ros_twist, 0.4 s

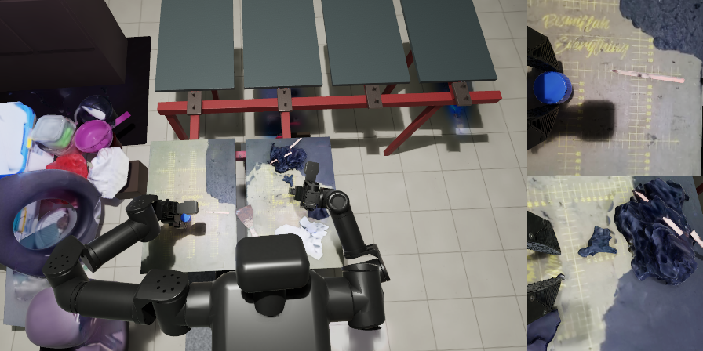R 398 -155 50, 33 6 -94, -17 -98 -12, 28. L 306 330 38, 3 -17 -98, -100 -4 -3, 39. Camera 63 14 1337, 31 -2 -95, -4 -100 1

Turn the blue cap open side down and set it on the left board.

right_twist: {linear: {x: -0.003, y: -0.024, z: -0.023}, angular: {x: -0.24, y: -0.01, z: -0.11}}
right_gripper: {position: 0.026}
left_twist: {linear: {x: 0.001, y: -0.005, z: -0.035}, angular: {x: 0.06, y: 0.04, z: 0.00}}
left_gripper: {position: 0.058}
